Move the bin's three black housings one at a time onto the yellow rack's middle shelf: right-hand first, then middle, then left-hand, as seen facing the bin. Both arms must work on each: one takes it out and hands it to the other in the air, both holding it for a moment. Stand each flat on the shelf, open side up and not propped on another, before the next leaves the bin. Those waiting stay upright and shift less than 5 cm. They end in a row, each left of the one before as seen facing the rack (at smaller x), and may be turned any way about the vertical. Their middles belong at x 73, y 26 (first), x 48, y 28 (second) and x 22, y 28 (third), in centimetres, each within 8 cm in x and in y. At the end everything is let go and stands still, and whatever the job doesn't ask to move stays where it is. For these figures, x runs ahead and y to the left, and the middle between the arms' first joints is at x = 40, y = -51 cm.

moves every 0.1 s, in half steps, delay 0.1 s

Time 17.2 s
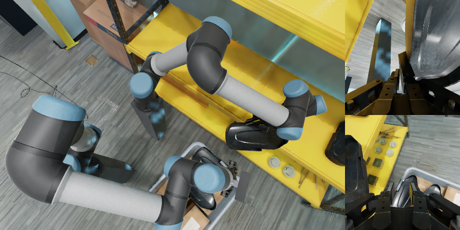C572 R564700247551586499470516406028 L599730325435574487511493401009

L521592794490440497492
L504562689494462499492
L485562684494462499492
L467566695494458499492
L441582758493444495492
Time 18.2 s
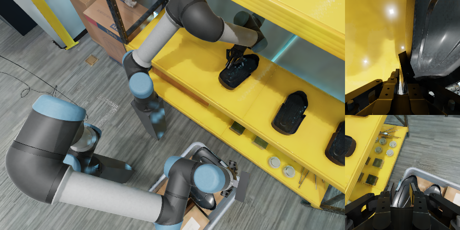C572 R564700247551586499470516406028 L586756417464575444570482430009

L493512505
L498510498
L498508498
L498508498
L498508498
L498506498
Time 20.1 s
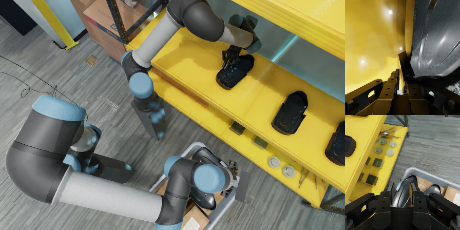C572 R564700247551586499470516406028 L585764418464575444570482431009

L500500500500500500520
L500498500500500500520
L500498500500500500508
L500450500
L500400500
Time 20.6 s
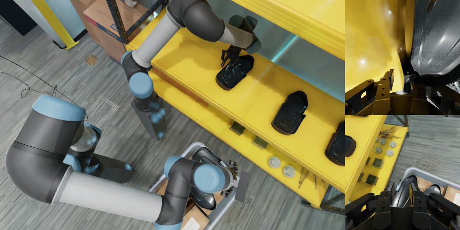C572 R564700247551586499470516406028 L585763418463574444570482431028

L502410500
L504458501
L504494501
L502496500
L502496502
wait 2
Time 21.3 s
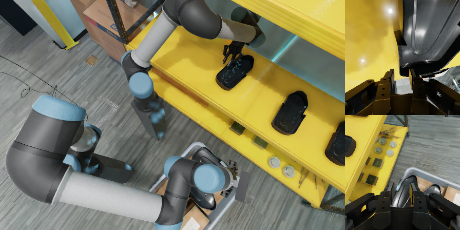C572 R564700247551586499470516406028 L585752418464574444570482431028

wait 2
R500506498
R505528491500502500500
R509560479500506500500
R511594465500510502500
R506624456500514502500
R501648450500516502500
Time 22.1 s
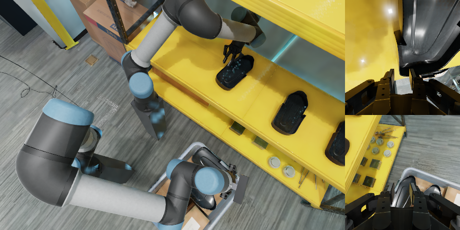C572 R566711243551586497467516407028 L585752418464574444570482431028

R492668446500518500500
R480680442500520502500
R464688444500522502500
R447690448498524502500
R432688453498524500500
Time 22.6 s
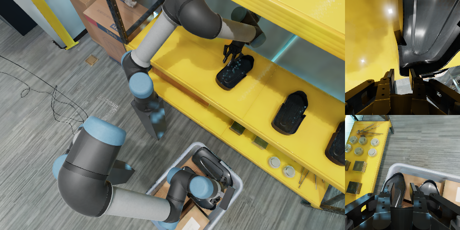C572 R562753230550586488452516414028 L585752418464575444570482431028

R419680460498524502500
R408666466500524502500
R401650475500522502500
R398632481500522500500
R399614487498520500500
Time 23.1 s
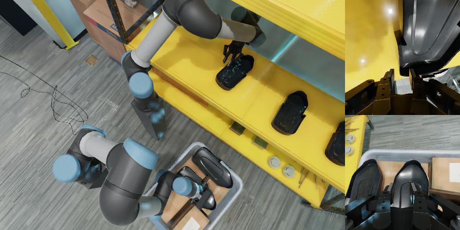C572 R542789223547586478438515423028 L585752418464575444570482431028

R402594491498520500500
R412576495498516500500
R425558499500514500500
R443542500500510502500
R464524501500506502500
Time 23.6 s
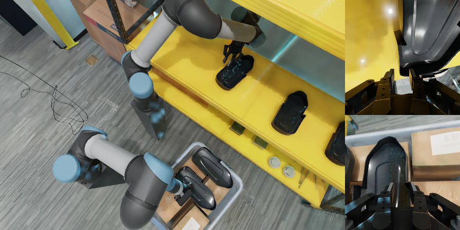C572 R524806222545585472429514431028 L585752418464575444570482431028

R482512499
R492504499
R496502499
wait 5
R498512498
R498524498
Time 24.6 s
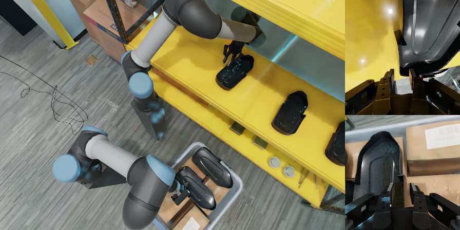C572 R522807222544585471428514432028 L585752418464575444570482431028

R500532498
R502532498
R502532498498500502500
R500532498
R502524498
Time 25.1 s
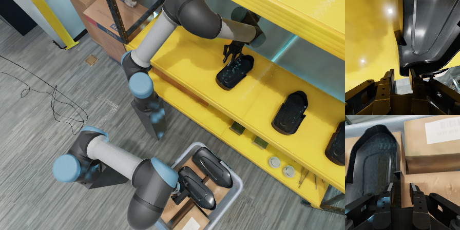C572 R522815222543585470428512432028 L585752418464575444570482431028

R502516500500500500472
R504508501500500500472
R502504500500500500473
R502500500500500500489
hold
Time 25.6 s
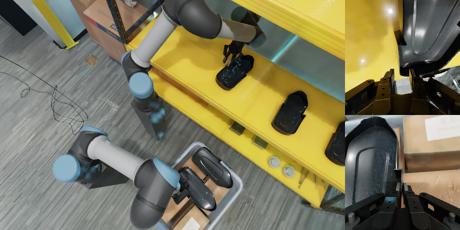C572 R522817222542586470428512432004 L585752418464575444570482431028

hold
R502476500
R502454500
R510414503500496500496
R517392507500492498496
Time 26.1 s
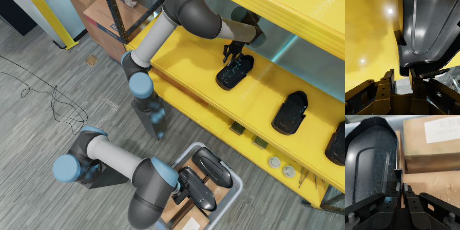C572 R522813222542586470428512432004 L585752418464575444570482431028

R540382518500484498496
R557390527502480498496
R574398535502478498496
R577400538502480498496
R581402538500480498496
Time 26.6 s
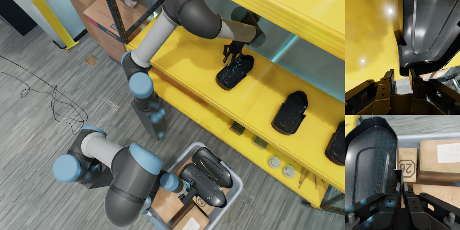C572 R534787228546586478438514423004 L585752418464575444570482431028

R581402538500480498496
R582402536502480498496
R579402538502480498496
R579402538502480498496
R579402540500480498496
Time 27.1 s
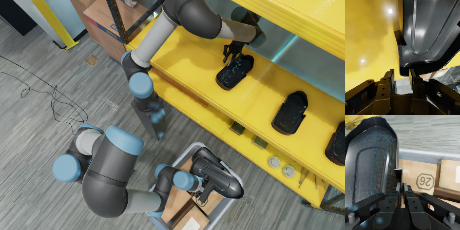C572 R551767236549586487450515414004 L585752418464575444570482431028

R581400538502480498496
R579400538502480498496
R579400538502480498496
R579400540502480498496
R572410535502482498496
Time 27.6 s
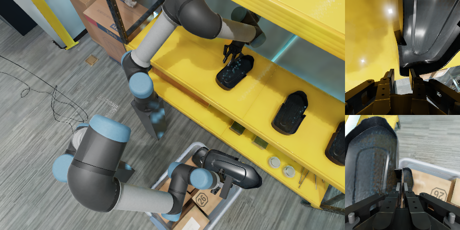C572 R569747244550586496464516408004 L585752418464575444570482431028

R562420531500484498496
R536450517500490498496
R517472509
R502490502
R502490500
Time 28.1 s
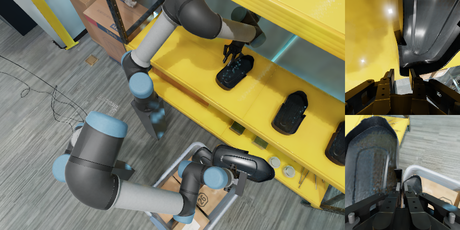C572 R576738248551586500470517406004 L585752418464575444570482431028

R502490500
R500494500
hold
hold
hold
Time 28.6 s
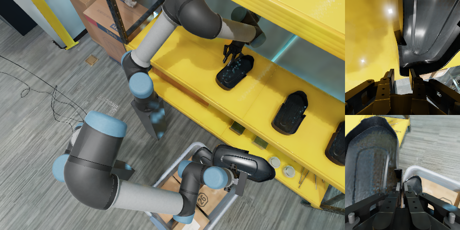C572 R576737248551586500471517406004 L585752418464575444570482431028

hold
L506498489
L523490457502510500500
L546476408502522502500
L564464356503534505500
L573452311503542505500
L568444274507550505500
L553436241507558505500
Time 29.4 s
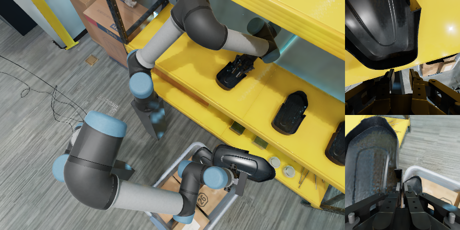C572 R576737248551586500471517406004 L598744385449575457550486415028

L530430219509560505500
L503426209508562503500
L476426211510562503500
L450428224508560501500
L430432249508556501500
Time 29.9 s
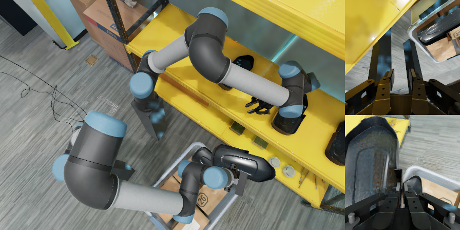C572 R576737248551586500471517406004 L598728321434574492505493400028

L419440284508548499500
L419450322508542499500
L431462368506530499500
L455474421502520500500
L479488465500508500500
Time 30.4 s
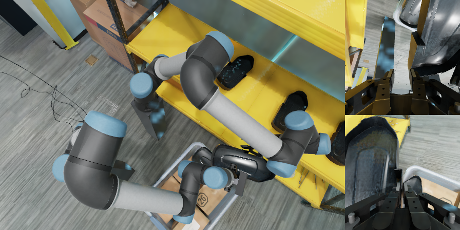C572 R576737248551586500471517406004 L582717284435574515475498403028

L496496489
hold
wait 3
R502466502
R503432505
R505412505498500500496
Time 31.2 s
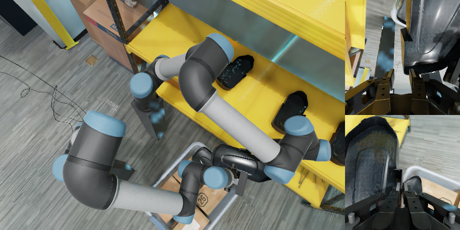C572 R577732248551586500471517406004 L582716282435574516474498403028

R505420505
R504452503
R502478502
hold
hold
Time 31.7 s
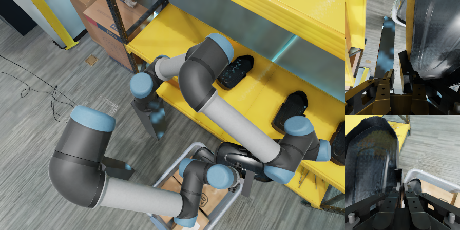C572 R577722249551586499471517406004 L581716282435574516474498403028

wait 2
L500502500500500500472
L500504500500500500472
L500504500500500500475
L498502502500500500490
L498502502500500500491
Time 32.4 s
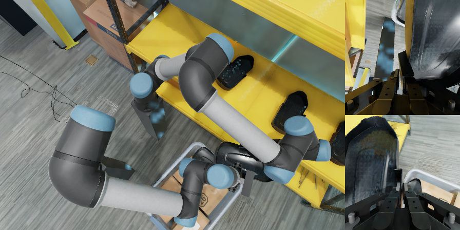C572 R577722249551586499471517406004 L582717282435575516474498403009

L500502502500500500491
L500500500500500500491
hold
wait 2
R502498500500500500524
R500498500500500500524
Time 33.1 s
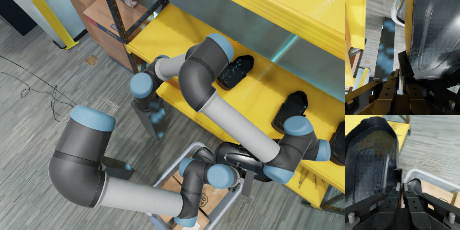C572 R577722249551586499471517406004 L581717282435575516474498403009

R500498500500500500524
R498502500500500500511 L500500500500500500493
R478458501 L500500500500500500493
R455414501 L500500500500500500493
R437380501
